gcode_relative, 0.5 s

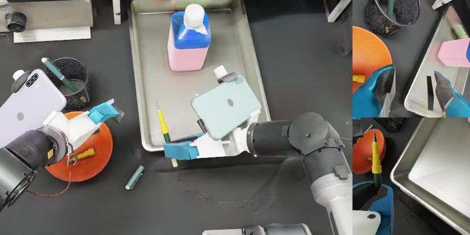R 213 -99 110, 31 58 -75, 42 -79 -44, 9. L 292 27 125, 55 -35 -76, 39 -69 60, 32. Camera 4 3 866, 34 -15 -93, -18 -98 9

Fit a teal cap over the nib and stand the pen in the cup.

T1 G91 G1 X0.0 Y0.0 Z0.0 A0.0 B0.0 C0.0 S0.0
T2 G91 G1 X8.5 Y46.9 Z-16.7 A-3.2 B8.7 C18.2 S33.4
